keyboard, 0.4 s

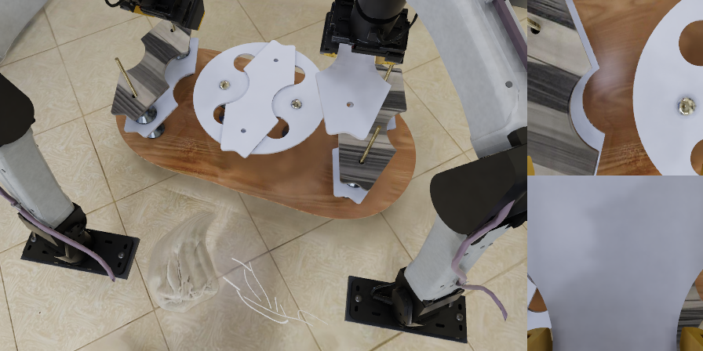R 141 448 413, 4 96 29, 98 2 -19, 61. L -169 484 534, 16 93 33, 92 -2 -38, 76. Camera 875, -1 91 41, 100 1 0

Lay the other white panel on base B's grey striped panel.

R> d50 f5 s13 i4 e7 j1 x11 L> d68 f19 s24 i2 e1 l3
